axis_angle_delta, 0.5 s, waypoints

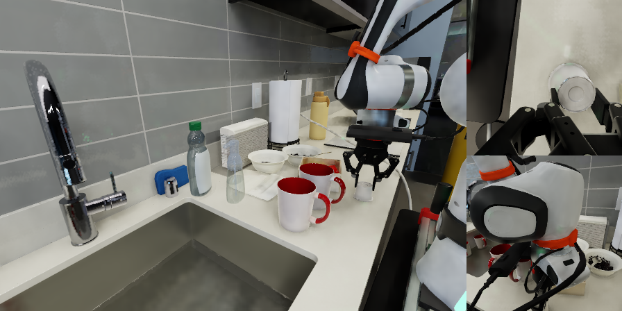R 217 -225 203, -2 13 -99, 98 17 0, 40. Camera 94 462 519, 64 -69 -33, -74 -67 -4

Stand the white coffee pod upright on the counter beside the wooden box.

position: 0.2 -0.2 0.0; rotation: -0.53 -0.73 0.43 0.1; gripper: 0.6
